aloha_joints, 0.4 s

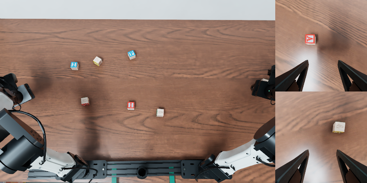R joints -43 108 70 -30 -14 -26, 332 -516 79, 44 -9 -89, -25 -97 -3, 64. L joints 45 104 63 -25 11 15, 307 521 82, 43 18 -88, 46 -88 5, 65. Camera 27 24 892, 34 0 -94, 0 -100 0
[0.782, 1.808, 1.102, -0.428, 0.199, 0.261, 0.71, -0.756, 1.878, 1.224, -0.516, -0.245, -0.459, 0.70]

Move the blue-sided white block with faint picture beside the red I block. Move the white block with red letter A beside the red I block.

[0.798, 1.942, 1.293, -0.526, 0.148, 0.277, 0.71, -0.769, 2.015, 1.435, -0.599, -0.194, -0.421, 0.70]
